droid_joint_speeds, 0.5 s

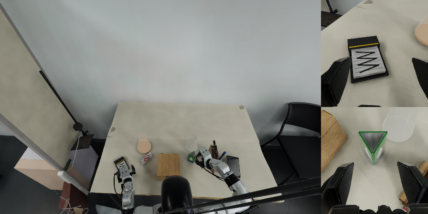R joints -43 -81 26 -11 81 55 9, 326 -184 112, 58 37 -72, 51 -86 -2, 56. L joints 5 21 21 -37 -38 47 24, 290 286 65, 89 27 -37, 31 -95 4, 78. Camera -116 59 1077, 68 0 -73, -1 -100 -1

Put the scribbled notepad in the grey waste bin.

[0.00, 0.00, 0.00, 0.00, 0.00, 0.00, -0.01, 0.33, -0.50, -0.19, 0.17, 0.19, -0.11, 0.55, 0.58, 0.06]
